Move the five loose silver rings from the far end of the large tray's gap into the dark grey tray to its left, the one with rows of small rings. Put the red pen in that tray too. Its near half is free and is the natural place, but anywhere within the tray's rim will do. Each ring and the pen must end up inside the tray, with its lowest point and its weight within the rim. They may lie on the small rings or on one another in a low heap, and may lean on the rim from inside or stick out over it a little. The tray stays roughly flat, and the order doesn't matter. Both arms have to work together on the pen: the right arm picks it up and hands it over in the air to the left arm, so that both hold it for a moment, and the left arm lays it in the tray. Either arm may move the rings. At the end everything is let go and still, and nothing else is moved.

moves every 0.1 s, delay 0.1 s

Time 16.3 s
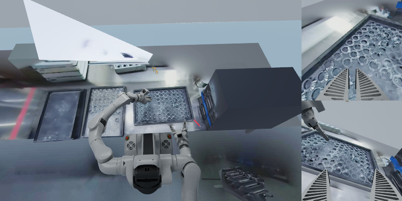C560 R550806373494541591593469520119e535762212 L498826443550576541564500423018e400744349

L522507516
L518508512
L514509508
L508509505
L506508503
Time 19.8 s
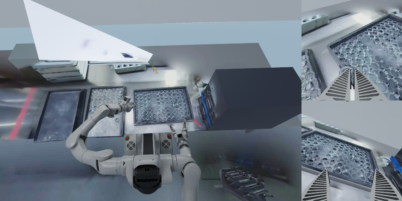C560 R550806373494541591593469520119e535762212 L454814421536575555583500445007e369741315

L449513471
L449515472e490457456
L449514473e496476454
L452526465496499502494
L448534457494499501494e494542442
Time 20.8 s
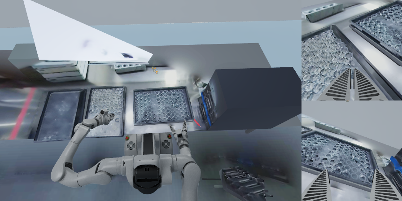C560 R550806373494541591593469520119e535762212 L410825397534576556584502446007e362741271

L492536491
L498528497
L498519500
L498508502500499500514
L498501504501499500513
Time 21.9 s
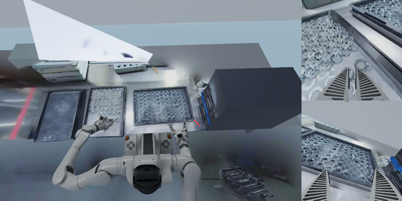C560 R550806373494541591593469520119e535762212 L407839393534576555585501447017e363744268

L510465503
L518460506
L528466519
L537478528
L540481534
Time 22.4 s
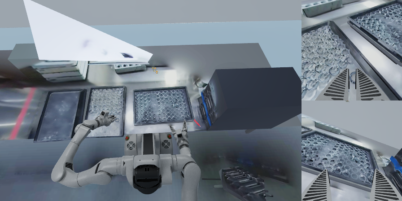C560 R550806373494541591593469520119e535762212 L418826397536577553585497447017e362741276

L537477539503500502500e504503548
L536473543504500502500e507517548
L544469544504500500500e511524551
L547467547505500499500
L546468546505501499500
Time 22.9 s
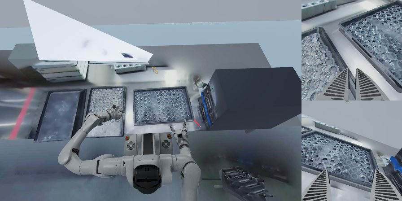C560 R550806373494541591593469520119e535762212 L435823410534578552585499447017e364745297

L549476541503503499500e522511554
L552482539502505499500e524502554
L550482543503507499500
L551487542503509499500
L554493538501513499500
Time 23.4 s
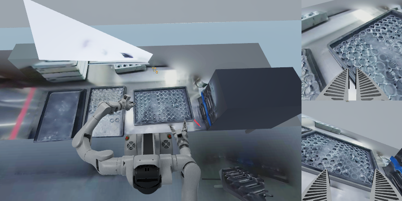C560 R550806373494541591593469520119e535762212 L458820428538577551580500440017e376750323

L554496538501516499500e532473548
L553494540502517498500e536470546
L551492544503517498500
L548494538503515498500
L545494532502513498500
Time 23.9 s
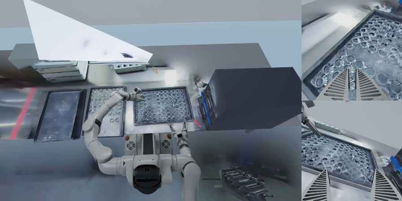C560 R550806373494541591593469520119e535762212 L482825445551577538560499420017e392741345

L534495523501508499500
L526495518502503499500
L514496509
L506498502
L502497501
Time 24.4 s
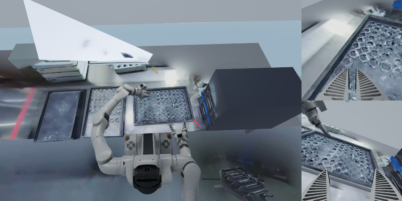C560 R550806373494541591593469520119e535762212 L493825453555576534553500415017e406737354

L501497501
L501498501
L501498501
L501498501
L501498501
L501498501
L501498501
L501498501
L501498501
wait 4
L507503505
L514506509
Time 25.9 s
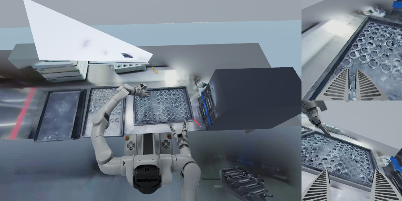C560 R550806373494541591593469520119e535762212 L494824454555576534553500415017e408737354

L521508510
L523509511
L520510508
L515511505
L509511502
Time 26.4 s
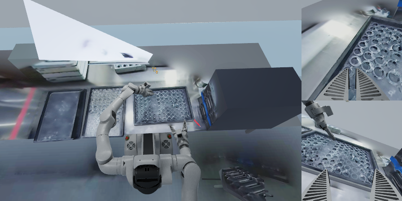C560 R550806373494541591593469520119e535762212 L501829460555576535553500415017e420736358

L506510501
L504510500
L504511499
L502509498499500500482
L501506497499500500482
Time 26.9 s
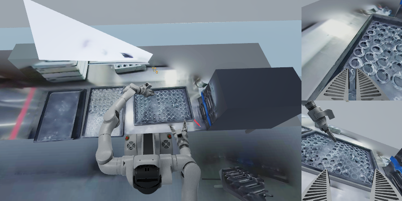C560 R550806373494541591593469520119e535762212 L504832461555576535553500415012e425737358

L499504498499500500494
L499504498499500500494
L498504498499500501494
L498504498
L498504498
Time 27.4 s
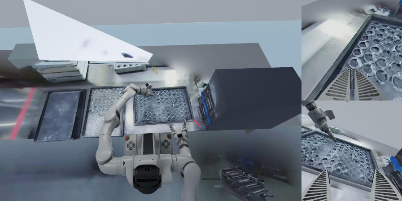C560 R550806373494541591593469520119e535762212 L505833461556576534553500415007e426736358

L497504498
L497504498
L497504498
L497504498
L497504498
L497504498
L498492498
L499480498
L490467491500497500494
L480462483501494499494
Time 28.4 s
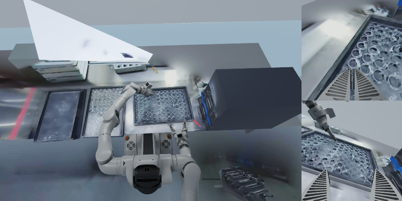C560 R550806373494541591593469520119e535762212 L505827460555576534553500415007e422736357

L461479470500491500494
L451496461499489501494
L447505455498489502494
L448507453498489502494
L450507454498488501494
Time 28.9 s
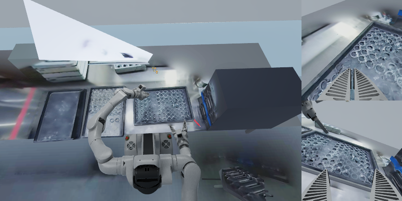C560 R550806373494541591593469520119e535762212 L488815446549575545567501425007e394744345

L451508452498489501494
L452510451497490502494
L452510451497490502494e465508454
L454511452498491501494e462493451
L450508458500491501494
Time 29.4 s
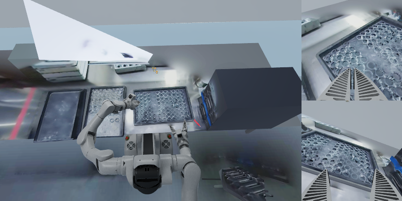C560 R550806373494541591593469520119e535762212 L466813424540575552580500439007e377753323

L451511458499494501494
L454516455498496501494
L457519454497498501494e476454442
L460523453497499502494e484455443
L461527453497500502494
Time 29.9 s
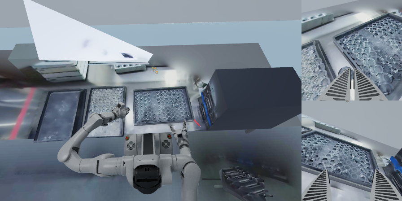C560 R550806373494541591593469520119e535762212 L444813407535574558585501447007e363741295

L463532448495501501494e496518437
L461535442494501500494e499531430
L459539438493499499494e502526428
L470543447493499498494
L478541459495500498494
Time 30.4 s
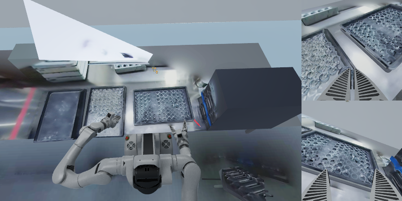C560 R550806373494541591593469520119e535762212 L425821389533575557585503447007e363743268

L488537476
L495539486
L499530494
L500520498
L501510499500500500514
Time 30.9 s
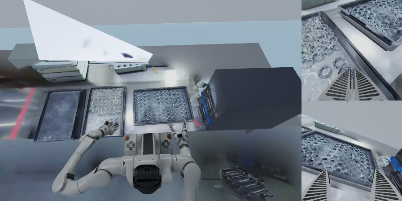C560 R550806373494541591593469520119e535762212 L420838380534576555585500447007e364746258

L500504499500500500513
L500501500500500500511
hold
hold
hold
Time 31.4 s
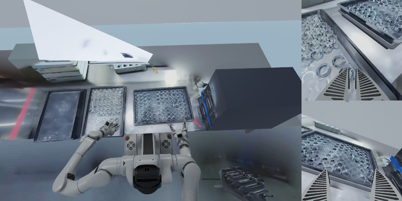C560 R550806373494541591593469520119e535762212 L420839380534576555585500447017e364746259

hold
L501489500
L501477500
L507465503
L515458507
L526464520
L534475529
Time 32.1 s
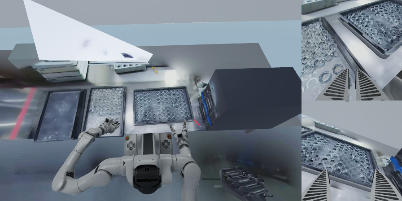C560 R550806373494541591593469520119e535762212 L425826382535577554585498447017e364744262

L536478535503501502500
L534477539504501502500e498471558
L535476541504500502500e502465562
L533475545504499502500
L538470552505499501500e514525564
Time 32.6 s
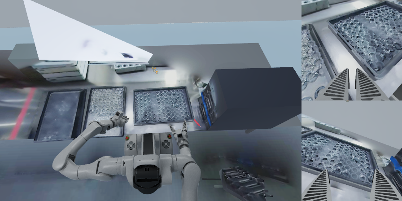C560 R550806373494541591593469520119e535762212 L444824392535578551584497446017e363739289

L548468558506499500500e523544570
L561472557505501500500e533545576
L565474554505501499500e539530573
L559480549505500498500
L554491543503499499500
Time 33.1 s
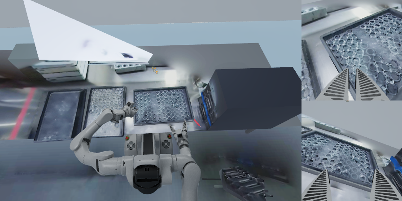C560 R550806373494541591593469520119e535762212 L465819414533578554586500449017e374752318

L553499539502499499500
L553500538501499499500e543499544
L553502536501498499500e544494541
L550496542503497499500
L546497535
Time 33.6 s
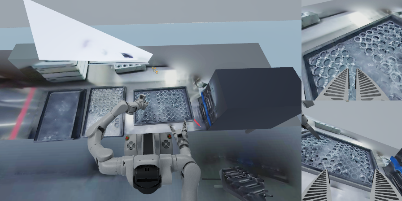C560 R550806373494541591593469520119e535762212 L490823435530577557588501452017e395755341

L543499528
L532499520500500499500
L524499514
L513498508
L507497503
